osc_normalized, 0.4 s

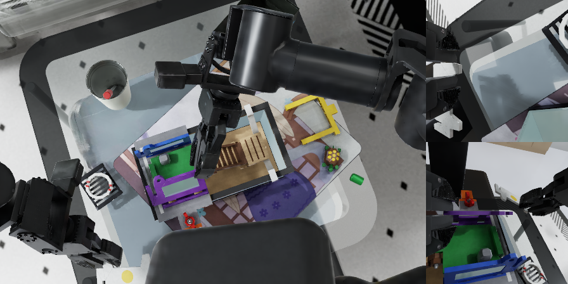R 293 -13 185, -57 49 -65, 75 -1 -66, 6. L 193 221 92, -42 -18 -89, -25 -92 30, 19. Camera 130 16 1174, 20 -7 -98, -33 -94 0

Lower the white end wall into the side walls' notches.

[-0.002, -0.002, 0.000, 0.001, 0.000, 0.000, 1.00, 0.165, -0.028, 0.190, -0.352, -0.159, -0.236, 1.00]
